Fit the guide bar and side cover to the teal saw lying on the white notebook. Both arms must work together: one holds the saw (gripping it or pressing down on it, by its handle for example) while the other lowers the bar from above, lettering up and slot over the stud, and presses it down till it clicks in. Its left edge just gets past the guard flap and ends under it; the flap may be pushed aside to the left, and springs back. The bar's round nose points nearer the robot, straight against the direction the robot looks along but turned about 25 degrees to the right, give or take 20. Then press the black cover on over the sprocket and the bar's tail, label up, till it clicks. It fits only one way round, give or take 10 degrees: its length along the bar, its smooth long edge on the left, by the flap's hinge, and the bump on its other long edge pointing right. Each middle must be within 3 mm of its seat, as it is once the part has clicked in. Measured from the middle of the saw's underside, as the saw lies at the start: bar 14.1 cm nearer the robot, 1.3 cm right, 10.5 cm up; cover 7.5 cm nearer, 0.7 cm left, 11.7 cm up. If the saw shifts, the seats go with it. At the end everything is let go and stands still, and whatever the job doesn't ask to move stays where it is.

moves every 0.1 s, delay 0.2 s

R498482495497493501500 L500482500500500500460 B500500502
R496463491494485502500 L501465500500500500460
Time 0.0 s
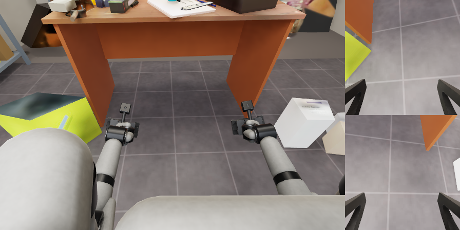C546 R586653387511564576598479503089e577602269 L443655383484565574597524500089e456603266

R496452490494481502500 L501453502501500500460
R497454489493481502500 L499455500500500500460
R498455488492482502500 L498457499499500500462
R499452489493482501500 L499456500500500500478
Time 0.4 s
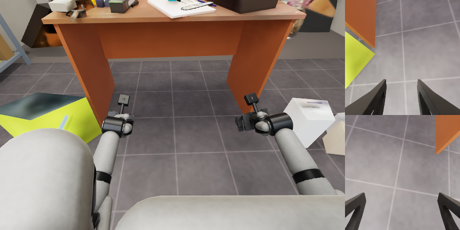C546 R583640383495571571596484524089e589598266 L444641383484565574597524500031e454602265

R497450490494482501500 L500454501e498496508
R498452489493482501500 L500455501e498495510
R497453488493482502500 L500456501
R498451489493482501500 L502454501
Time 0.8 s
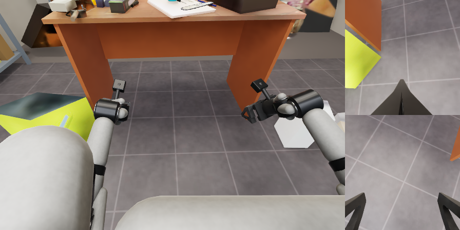C546 R582622378476577559587490548089e604585267 L442623383483565574597525500000e451600267

R496453488493482500500 L502454501
R495453487494482499500 L501454501
R490459486495481496500 L501454501
R489461486497481493500 L502453501
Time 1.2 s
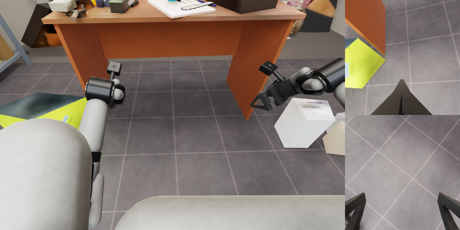C546 R581604374462582543573498569089e615568270 L442605383482565574597525501000e449596273

R488461486498482492500 L502453501
R490460487498482491500 L502454501
R489461487498482491500 L501453501
R489460487499482491500 L495453501
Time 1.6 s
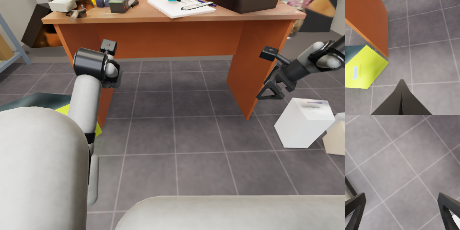C546 R577589368459587528552497585089e620550272 L443587383484565574597524500000e446589280

R488460486499482492500 L494455501501501501500
R492474490498489495500 L500472499498499500500
R493471491498489495500 L499469500499500500500
R495480492498492497500 L501478498497499499500
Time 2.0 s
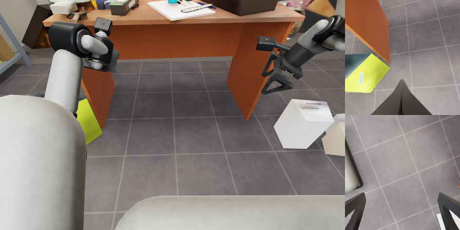C545 R572579364464592518532494595089e619539273 L442573386485563576597524499000e439581286

R492471491498489495500 L501471499499501500500
R496478494499492496500 L501478498497499500500
R491472489498489496500 L501471499499501499500
R494479493499492497500e499461500 L502478498497499499500
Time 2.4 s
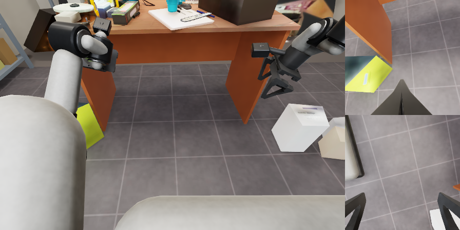C547 R572584359468594512519494598089e621540271 L443576381483563576597525501000e441583281

R491474489497488495500e498457501 L503472498499501500500
R496477494499493496500 L503479497497499500500
R495467494500490495500 L503471497
R490464488498485494500 L510467496499505497500
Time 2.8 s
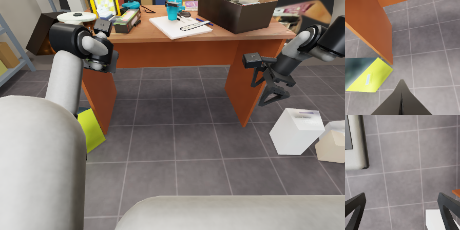C546 R569586352472596505505496600089e620537268 L444575380485564576597524499000e441582281

R490474488497489496500 L509474496498504497500
R494484497500496499500e498465501 L502484496496498500500
R493481491498492496500e497460501 L506480495497502497500
R495480492498492496500 L511485494495501496500
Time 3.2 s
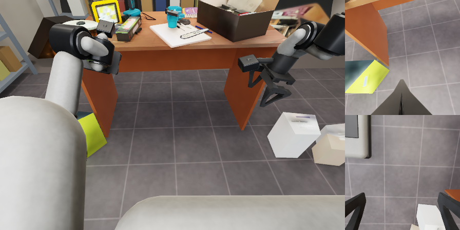C546 R564588355478598502493497600089e615537274 L444578386490565576598522495000e437584287

R487464490502489497500 L514477493497506495500
R489477489501492499500 L512483493496504496500
R493489491500495499500 L506488495496499499500
R493481488500493497500e499461498 L512485492496503495500
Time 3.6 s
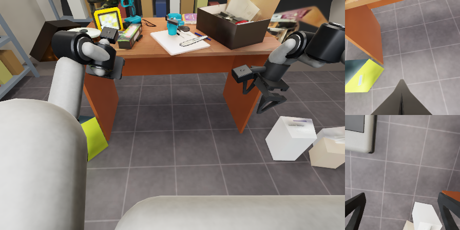C545 R563587351482598498480498598089e619531275 L452578383497568573598515490000e442581284

R491484486499493499500e498461499 L516487492494503495500
R482470482502489498500 L517478491496506494500
R489475488502493498500 L513482492495502496500
R479473476501488499500 L518479490496506494500
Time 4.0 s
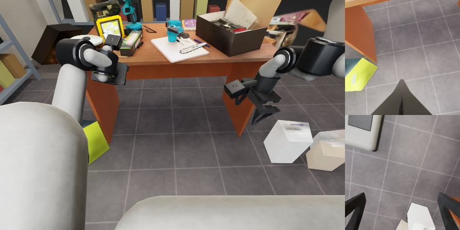C545 R560594345485599497471499596089e619531273 L457584380504571571599509486000e443584281

R489482485500493499500 L513484491494502496500
R479476476500488499500e497461500 L518478491496506494500
R489484485500493498500e496462501 L514484492496503496500
R493484495501496499500 L507490495495499499500
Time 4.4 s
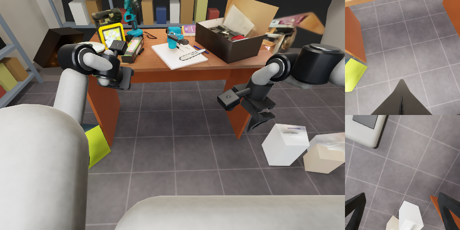C546 R553596339488599496459498591089e618529274 L461587378513573567598501480000e443585280

R487475491503492499500 L514485492495503496500
R488482485501493499500 L515485492495503496500
R477475474500488499500 L519478490494504494500
R475468471501485497500e494459504 L526473487494510490500
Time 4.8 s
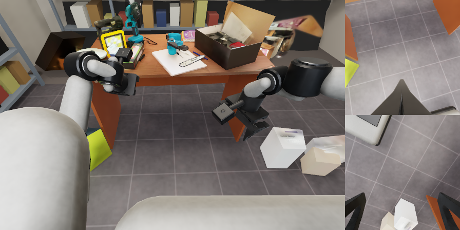C545 R546603335490599497451498587089e614531275 L464594376519575564597495476000e442589280

R478475475500488499500e494460505 L519479489494505494500
R479468482503488499500 L516478491495505495500
R489478491502493498500 L514484491494502497500
R480474476500489498500 L519479490495505494500
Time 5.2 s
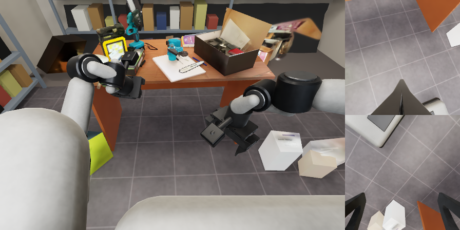C546 R539607322492600495438499578089e615532273 L473597371531575558594486469000e443591277

R488480484500493498500e492466508 L514484492495502496500
R480474475500489498500e490460510 L520478489494504494500
R475464476503486497500 L527473486493509491500
R479471482502489499500 L519478490494505494500
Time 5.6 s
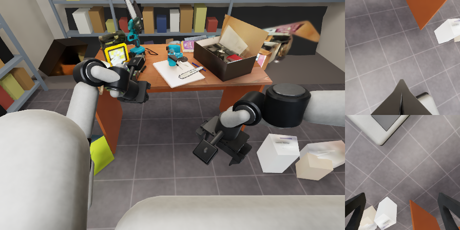C546 R531610318496600497426499567089e610532281 L477601370539575553591476466000e443592278

R479472478501488499500 L518476491494504495500
R478470472501486496500e482461517 L526471486493506492500
R481475475500489498500e485469514 L520478489495505494500
R491482494502495500500 L507489496497501499500
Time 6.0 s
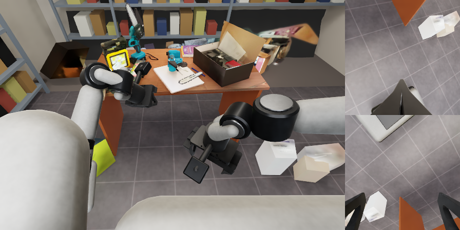C546 R523609307499600500417499555089e607530282 L487602364552574543584464459000e445591277

R502495501 L501498498e499497501
R502500499 L501501497e498502501
R502501499 L501501498e499505501
R502501499 Le499506502
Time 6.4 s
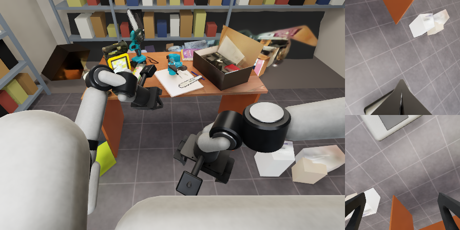C546 R513613301499600501413499549089e598533283 L486607361556573539581460457000e440595276

R501501499 Le499507502
Le499507502
Le499507502
Le499507502
Le499507502
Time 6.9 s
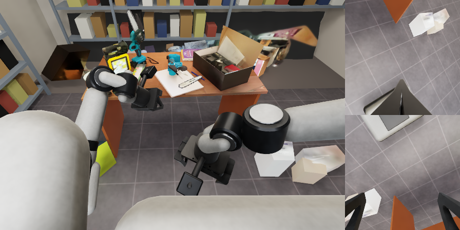C546 R514614301500600501413499550089e598534282 L486608361556573538581460457000e440596276

Le499507502
B505499501
B510499501
B514498501
B518497502
B519496502
B519496502
B519496502
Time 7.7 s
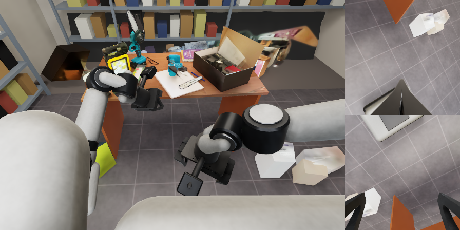C546 R521612305500600501413499549089e605532287 L492606364556573539581460458000e447594279

B519496502
B519496502
B519496502
B519497502
